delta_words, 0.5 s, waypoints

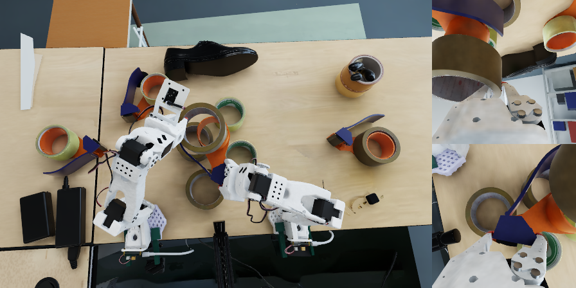R 25 575 73, -36 93 13, 17 -7 98, 53. L -73 489 191, 34 71 62, -89 2 45, 7. Camera 696, 2 96 26, 100 -2 0

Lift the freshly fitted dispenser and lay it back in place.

R down 2 near 12 ccw 4 tipright 1 close 41 L right 9 down 6 near 3 tipnear 1 cw 1 close 7
